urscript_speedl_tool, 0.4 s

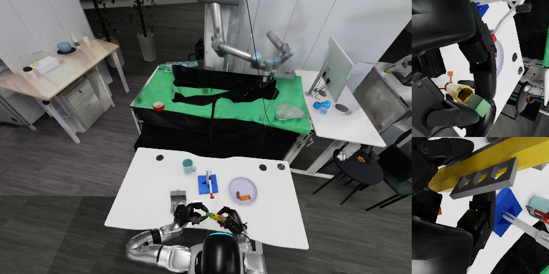R 94 1014 301, -90 42 8, 3 -11 99, 27, tips -9 67 131, -8 103 129, -48 45 62. L 26 900 284, 99 1 -17, -16 -10 -98, 17, tips 6 -77 129, 8 -97 128, -40 -46 63. Camera 1163, 2 75 66, 100 -2 0

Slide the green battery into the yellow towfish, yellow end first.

speedl(in_tool([0.000, 0.000, 0.000, 0.00, 0.00, 0.00]), a=5) # right
rq_move(255) # right
set_thumb([0.000, 0.000, 0.000]) # right
set_index([0.000, 0.000, 0.000]) # right
set_middle([0.000, 0.000, 0.000]) # right
speedl(in_tool([-0.017, -0.005, 0.007, 0.02, -0.01, 0.02]), a=5) # left
rq_move(255) # left
set_thumb([0.000, 0.000, 0.000]) # left
set_index([0.000, 0.000, 0.000]) # left
set_middle([0.000, 0.000, 0.000]) # left
